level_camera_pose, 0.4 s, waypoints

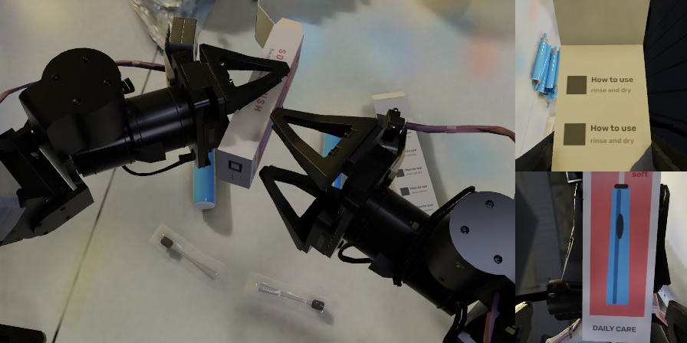R 50 459 191, -78 8 62, -2 99 -16, 88. L 47 486 267, 93 7 37, 0 -98 19, 49. Camera 724, 6 93 35, 100 -7 0
R512615298422508562498599484088 L512622317593507537500402519049

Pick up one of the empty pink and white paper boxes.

R514618298423513563500598481089 L512622317593507537500402519047
